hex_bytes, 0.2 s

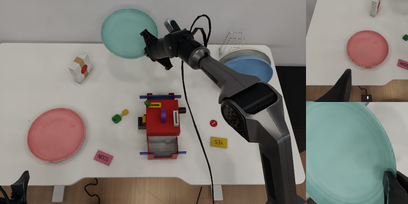R 0 669 521, -36 81 47, 60 58 -55, 4. L -316 544 85, -3 66 75, 100 2 3, 100. Camera 854, 2 90 44, 100 -2 0

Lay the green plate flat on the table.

8118A78A07A47D3819FFF800800800800800800000
